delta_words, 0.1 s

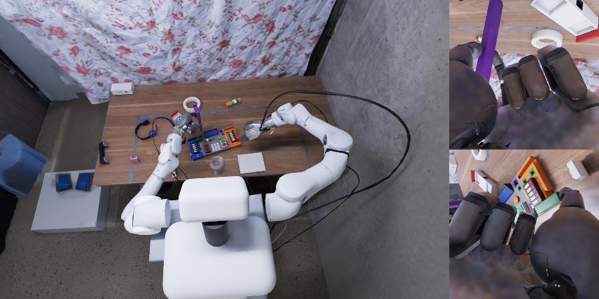R 117 1185 731, -22 81 54, 96 7 28, 45, tips -49 -128 238, -49 -185 243, -20 -140 138, -1 -142 133, 16 -149 128. L -154 1147 789, 51 82 26, -47 1 88, 11, tips -80 151 210, -80 176 215, -43 152 124, -25 150 119, -8 162 112. Camera 1305, -1 88 47, 100 1 0

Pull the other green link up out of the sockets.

R right 30 down 7 near 17 tipaway 0 close 45r500500500 L right 38 up 5 away 8 tipaway 0 close 11t500500500i500500500
